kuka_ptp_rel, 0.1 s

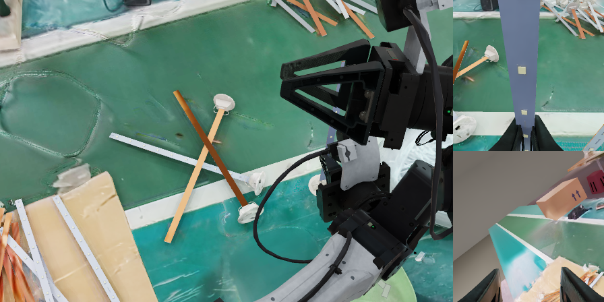R joints -18 67 60 41 -80 66, 291 -147 453, 43 90 9, 78 -32 -53, 43. L joints -65 148 125 -20 -60 -38, 386 -262 112, 94 3 -34, 3 -100 -1, 9. Camera 2 4 848, 51 -15 -84, -32 -95 -3

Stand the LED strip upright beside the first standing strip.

R: PTP_REL {A1 0.00, A2 0.00, A3 0.03, A4 -0.07, A5 0.00, A6 0.00}
R: GRIP(44.1)
L: PTP_REL {A1 -0.05, A2 0.14, A3 -0.05, A4 0.12, A5 -0.18, A6 0.12}
L: GRIP(0.0)
